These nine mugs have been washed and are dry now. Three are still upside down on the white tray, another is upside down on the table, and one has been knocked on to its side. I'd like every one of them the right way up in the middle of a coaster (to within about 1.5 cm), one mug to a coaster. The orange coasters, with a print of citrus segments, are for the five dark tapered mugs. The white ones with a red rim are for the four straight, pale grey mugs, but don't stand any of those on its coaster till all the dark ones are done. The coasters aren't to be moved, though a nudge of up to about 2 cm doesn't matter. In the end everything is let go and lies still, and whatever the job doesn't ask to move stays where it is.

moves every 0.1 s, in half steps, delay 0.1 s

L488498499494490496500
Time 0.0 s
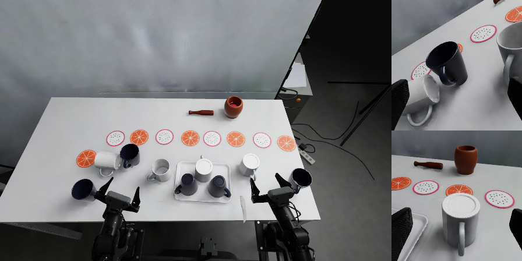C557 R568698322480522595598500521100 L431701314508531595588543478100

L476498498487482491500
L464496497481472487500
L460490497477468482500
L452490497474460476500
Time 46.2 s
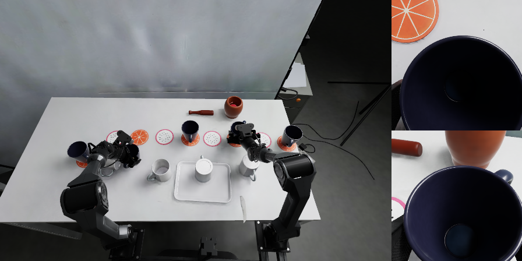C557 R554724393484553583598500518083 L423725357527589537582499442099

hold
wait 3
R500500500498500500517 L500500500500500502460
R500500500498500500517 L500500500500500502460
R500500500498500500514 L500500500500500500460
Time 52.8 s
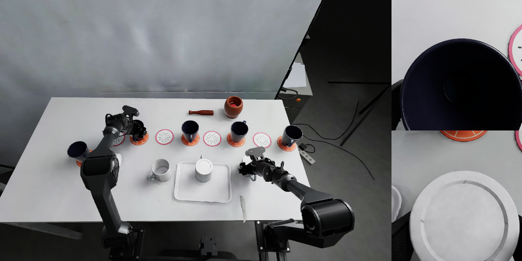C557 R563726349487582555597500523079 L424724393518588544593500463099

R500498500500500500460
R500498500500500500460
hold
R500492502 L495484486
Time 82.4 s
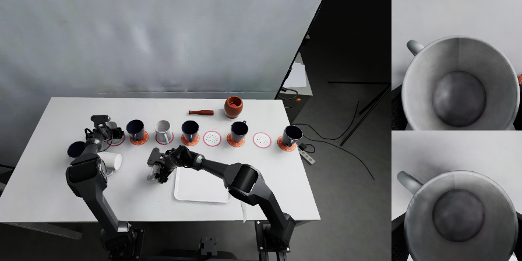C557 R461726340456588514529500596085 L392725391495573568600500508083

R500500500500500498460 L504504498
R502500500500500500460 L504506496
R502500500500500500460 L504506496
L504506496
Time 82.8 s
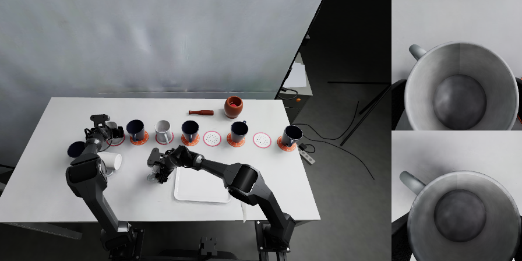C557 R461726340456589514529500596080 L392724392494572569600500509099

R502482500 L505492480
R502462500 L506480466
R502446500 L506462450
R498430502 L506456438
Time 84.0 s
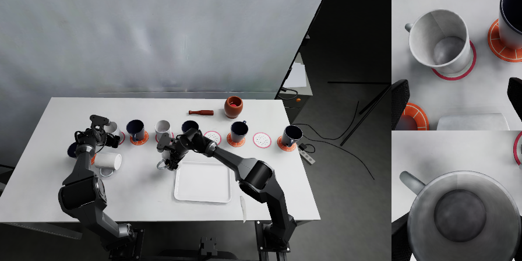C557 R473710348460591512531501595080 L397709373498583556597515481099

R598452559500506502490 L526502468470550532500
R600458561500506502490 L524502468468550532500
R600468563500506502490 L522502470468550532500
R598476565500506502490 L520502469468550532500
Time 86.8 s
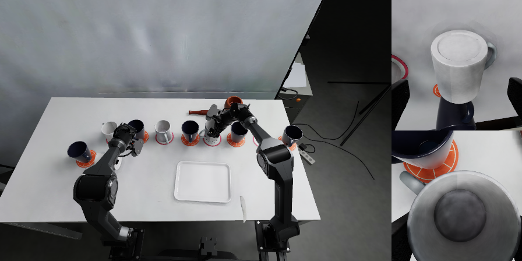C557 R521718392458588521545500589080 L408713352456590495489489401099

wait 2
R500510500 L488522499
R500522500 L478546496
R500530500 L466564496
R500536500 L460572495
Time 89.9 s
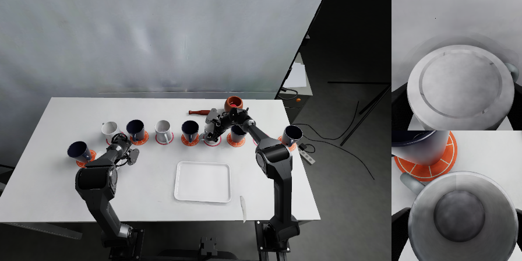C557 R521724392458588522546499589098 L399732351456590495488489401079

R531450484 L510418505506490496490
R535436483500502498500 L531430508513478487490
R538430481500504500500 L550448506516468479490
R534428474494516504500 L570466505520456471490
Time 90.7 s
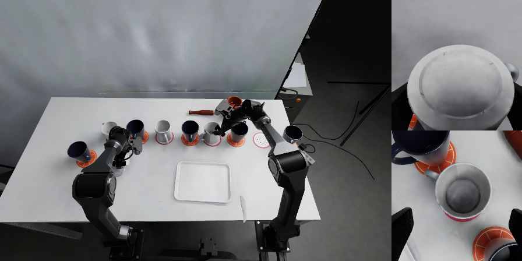C557 R528703386456586525559506581098 L414723350479598493522498403079

R514446467482546521500 L603470518519442461490
R510448469480546521500 L603466520517440461490
R508450473480546523500 L605466522517440461490
R508452473482548523500 L605464522515440459490
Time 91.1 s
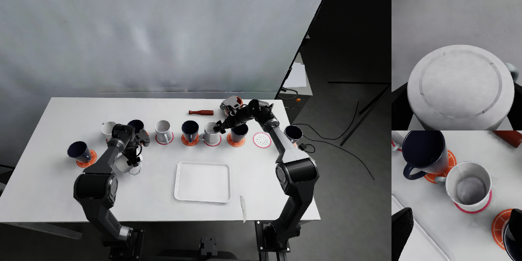C557 R530694382455584529575518564098 L427722352498600497549498413079

R508454473482548523500 L605464524513440459490
R510456473482548523500 L604462528513440459490
R508456476484546525500 L606460530511440459490
R510458479484546525500 L606456532511438457490
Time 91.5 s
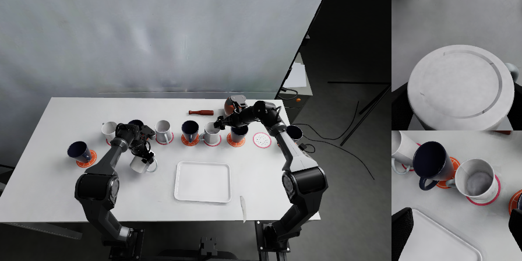C557 R531685377453582534587535536098 L444720353520598503577486438079

R509458481486546525500 L606454536511438457490
R509458481486548525500 L604450538509438457490
R509460481486548525500 L602448535507440456490
R509464481486546525500 L600446535505440454490
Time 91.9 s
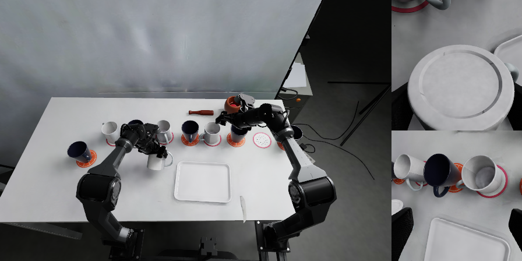C557 R532678373452578540587549509098 L459717356536592513589470467079

R511468483486544523500 L600442535505440454490
R509474487486540521500 L598440535503438454490
R507476488489536519500 L594440533501438452490
R502486494491532517500 L590440531499440452490
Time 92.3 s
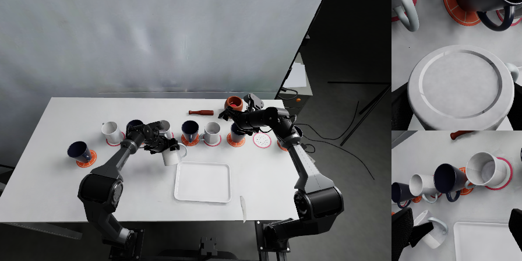C557 R534672370452575546578560483098 L473712360547584526587451497079

R502492498491530515500 L588438530497440452490
R495508508495520510500 L584436530496440450490
R489518515498512504500 L582434530496440450490
R491516513 L578432528496442450490
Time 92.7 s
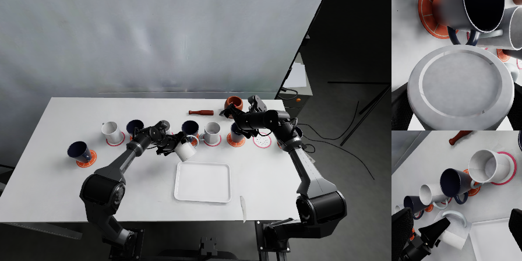C557 R533671369453573549569565468098 L486708364554575539571435527079

R495512510 L576432528496442448490
R499512508 L570430529494442447490
R500512506 L568430529494442445490
R500510504 L564430529494444445490
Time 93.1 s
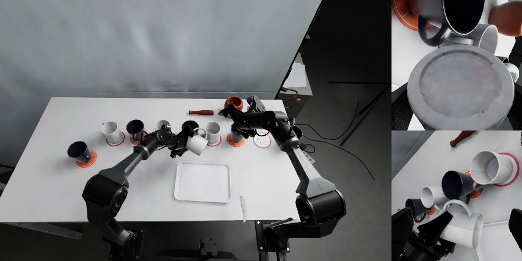C557 R532671370454573550568566467098 L497703367556565551542424550079

R500506502 L560432528494444445490
L556436528492446445490
L552440528492446443490
L550446528492446443490
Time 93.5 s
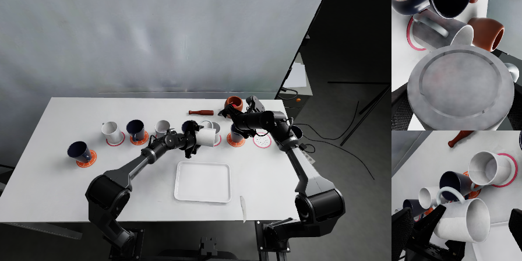C557 R532672371454574550569565467098 L505698370554556563509422562079

L546446527492446443490
L542448525492448443490
L540448523492450443490
L535448521496456448490
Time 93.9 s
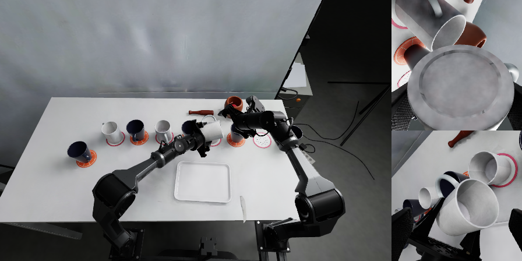C557 R532672371454574550569565467098 L513696373548547574467432565079

L533446520498460450490
L529442520501466454490
L525440518505470460490
L517442515508480473490
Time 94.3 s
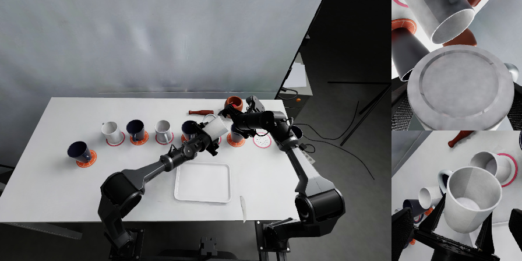C557 R532672371454574550569565467098 L517696374541544580441446560079

L511446513511488483490
L507448511511494487490
L505450510511494489490
L507450509511496491490
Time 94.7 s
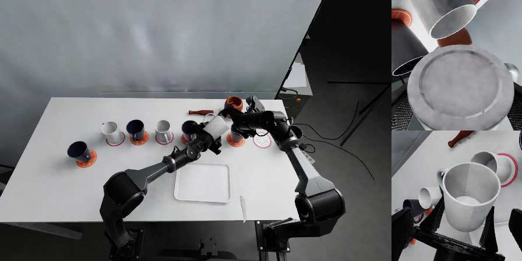C557 R532672371454574550569565467098 L519695375539542582433452556079

L505450508513498493490
L506458506510498495490
L502468504506498496490
L502476502
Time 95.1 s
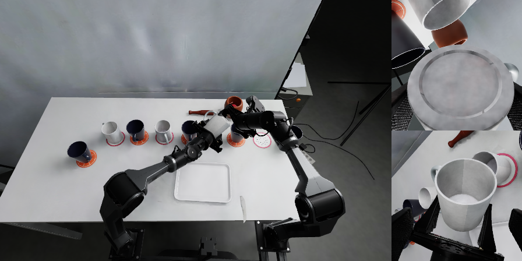C557 R532672371454574550569565467098 L519692376539538584431451554079

L500486500
L498494500
hold
hold
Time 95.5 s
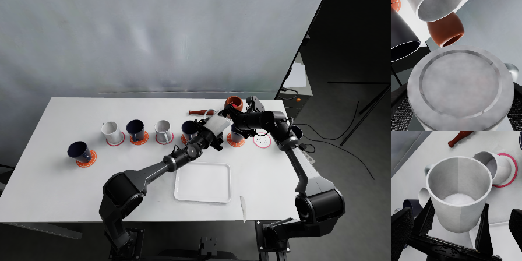C557 R532672371454574550569565467098 L520689377539536585430451553079

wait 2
R489512511
R480526525502498500500
R473538534
R471542536
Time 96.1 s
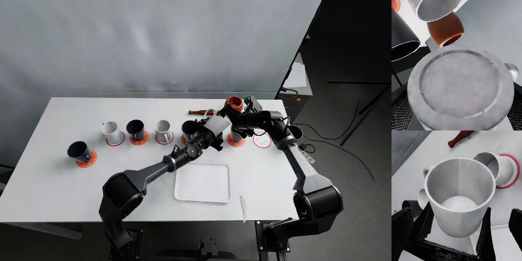C557 R531675373454574550569565468098 L520689377539536585430451553079

R472540532
R472536528
R476528522
R481520517
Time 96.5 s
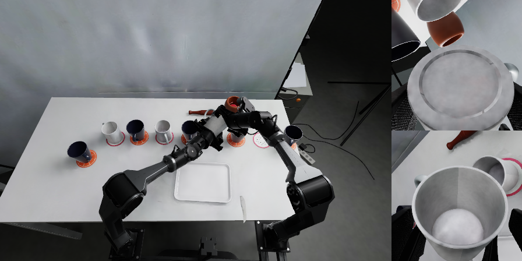C557 R526683378455574550570564468098 L520689377539536585430451553079

R489508509
R494498504
R496494502
R496494500
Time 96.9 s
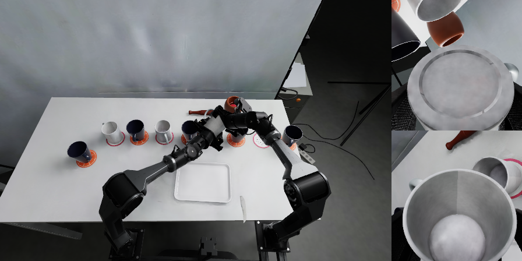C557 R525685380455574550570564468098 L520689377539536585430451553079

R496494500
R496494500
R496496500
R498496500
R500496500
hold
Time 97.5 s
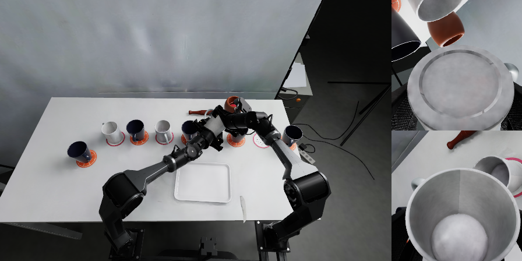C557 R524685380454574550569565468098 L520689376539536585430451553079

hold
R500498500500500500460
R500498500500500500460
R500498500500500500460
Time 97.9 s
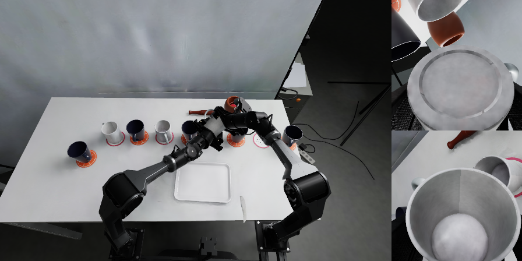C557 R524685380454574550569565468082 L520689376539536585431451553079

R502498500500500500460
R502498500500500500460
R500498500500500500460
hold
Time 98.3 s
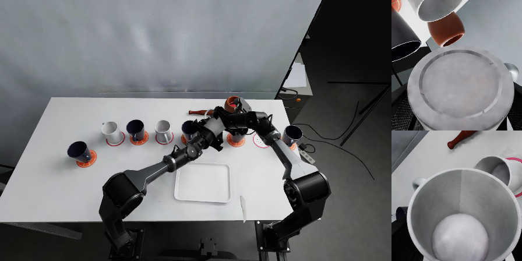C557 R524685380454574550569565468080 L520689376539536585431451553079

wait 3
L500500500500500498522
L500500500500500498522
L500502500500500500518
R502494504 L502516500
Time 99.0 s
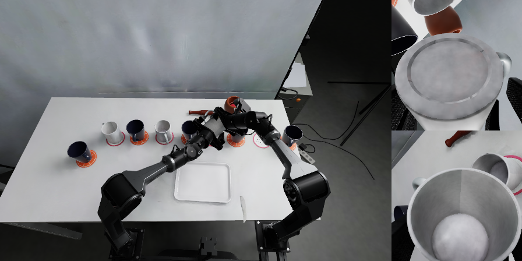C557 R524686379454575548570564468080 L520686376539534585429452552098

R502490504 L504520500
R500490504 L502518500
R500492504 L502518500
R500492504 L495508484
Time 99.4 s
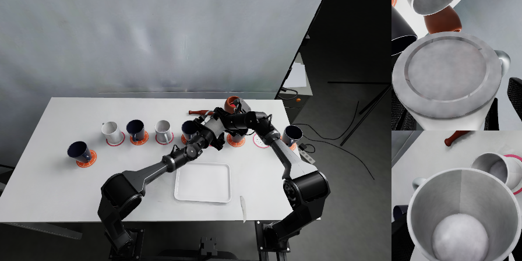C557 R524686379454575548570564468080 L520687376539534585430451552099

R500492504 L488500469
R500494502 L480490450
R500494502 L480480438
R518492527510504495490 L469474434500502502500
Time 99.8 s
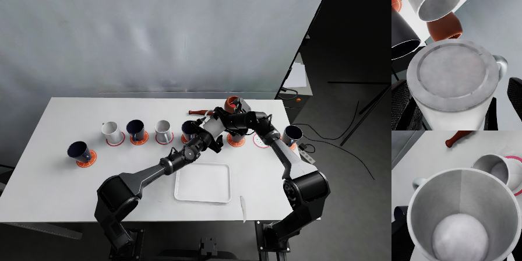C557 R524686379454574549570564468080 L517687372538536585430451552099

R536492553517506491490 L459474431502504504500
R563494577525508484490 L437474433505508512500
R586500590530510476490 L422478436509512517500
R614510586535508466490 L404482441514518525500
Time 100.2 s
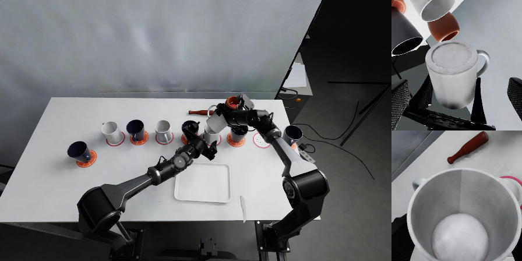C557 R530684387459571557572563472080 L509681362539535585433447552099

R633512578537508457490 L392488444516520531500
R650524555536506448490 L386490442519522538500
R658536534532504444490 L386492440521524542500
R660550508528502440490 L386494436521522546500
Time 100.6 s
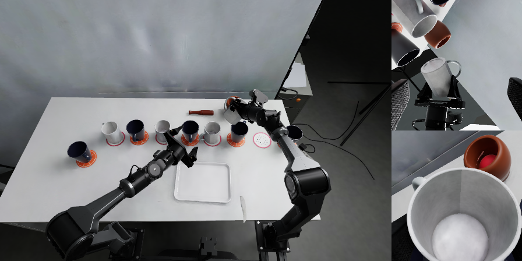C557 R551687399477565572584550481080 L490677354541533585446433552099

R657550493527500438490 L389496432523520548500
R638562484524498442490 L393496426520518550500
R622574479520496443490 L398498420520514552500
R592584477515494453490 L412498419518512551500
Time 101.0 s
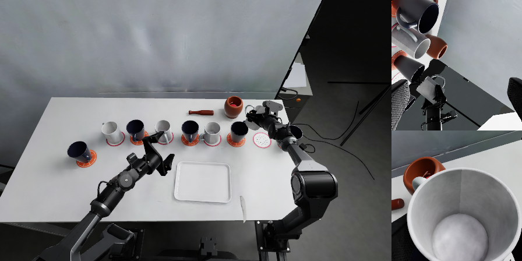C557 R576698397498560580596523486080 L470674344540531586469416545099

R570588477511492461490 L422500420516508551500
R543588483506494472490 L437502427511504547500
R527584490503494480490 L447504432509502543500
R514554495503496488490 L467510456504502528500
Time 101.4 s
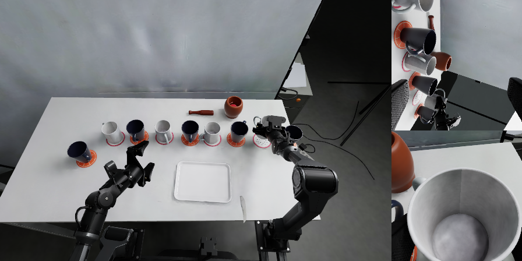C557 R587712393506555583599504490080 L456671332534530589494406534099

R510526499502498494490 L486512475499502514500
R506508500 L499514490498504506500
R504504500 L505510492
R504506500 L504510494
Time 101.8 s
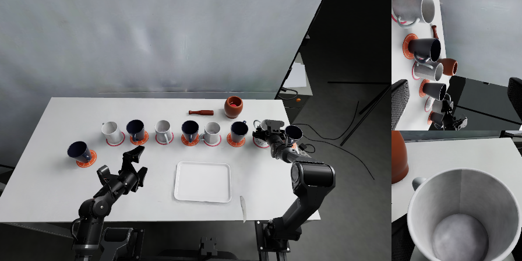C557 R588717393507554584600502491080 L453671328531531590503405532099

R504506498 L504510494
R502506498 L502508496
R502506498 L502504496
R500504498
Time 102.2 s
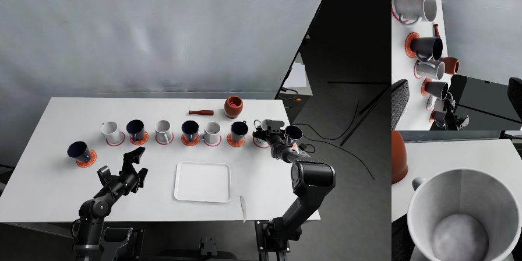C557 R589717393507554584600501491080 L453672327532532589503406533099

hold
hold
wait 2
R500512500
R502524500
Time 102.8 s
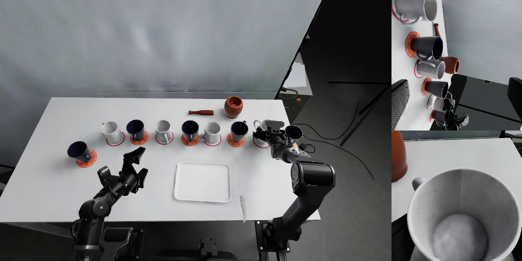C557 R589717393507554584600501491080 L453672327532532589503406533099

R502530500
R502532500
R500526502
R500520502
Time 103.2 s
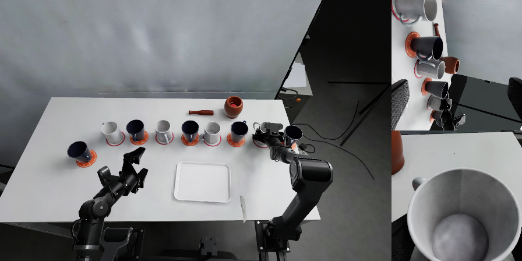C557 R589722393507554584600500491080 L453672327532532589503406533099

R500516502
R500512500
R500508500
hold
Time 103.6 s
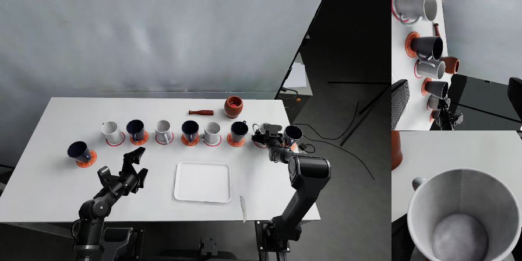C557 R589725393507554584600500492080 L453672327532532589503406533099

hold
hold
hold
R500502500500502500520
R500502500500502500520
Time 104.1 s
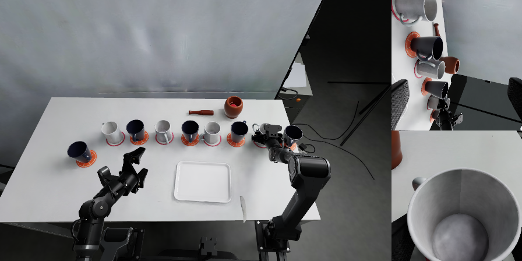C557 R589725393507554584600500492081 L453672327532532589503406533099

R498500500500500500516
R498508494
R498512494494500502500
R498512494494502502500
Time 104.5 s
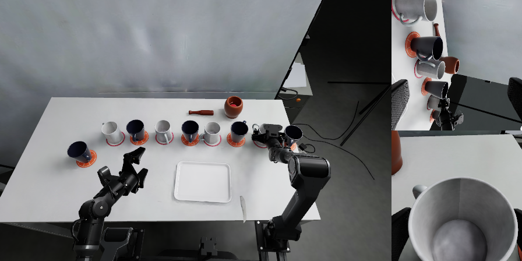C557 R589724394507551586600500491098 L453672327532532589503406533099

R498510494
R498500478
R495490462496500502500
R492478441
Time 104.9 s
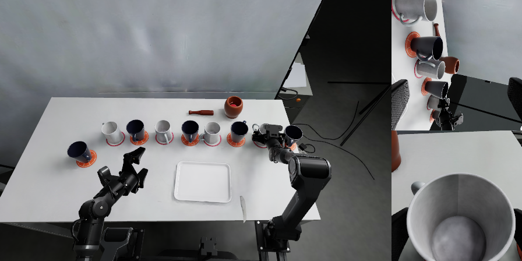C557 R589724393508553585600501490098 L453672327532532589503406533099

R493474431
R492464423
R492454419
R491438409
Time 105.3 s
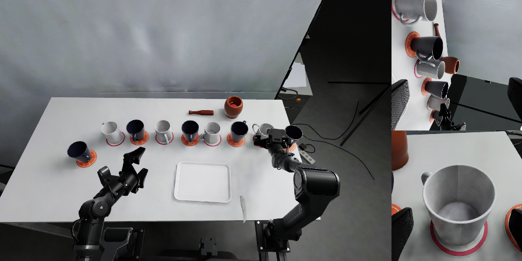C557 R588716381508553585600501490098 L453672327532532589503406533099

R489428403494500500500
R489420397
R488416393494498500500
R486418387496498502500
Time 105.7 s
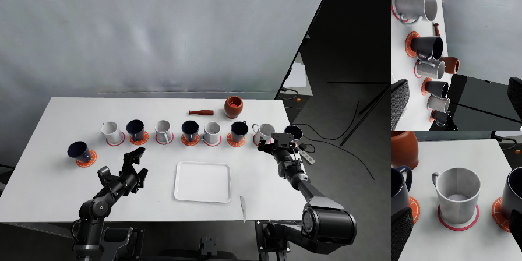C557 R587701366508552585600501490098 L453672327532532589503406533099

R488420385
R490428387498500500500
R492430391
R493434405500502498500
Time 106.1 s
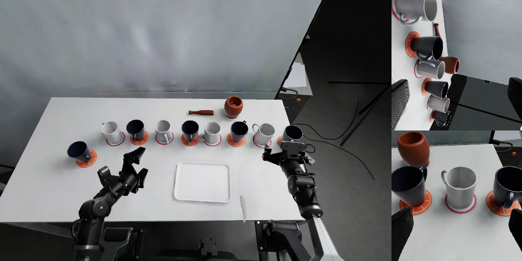C557 R585686348506551586600501492098 L453672327532532589503406533099

R494438413502500500500
R498464446
R500484474
R500498494
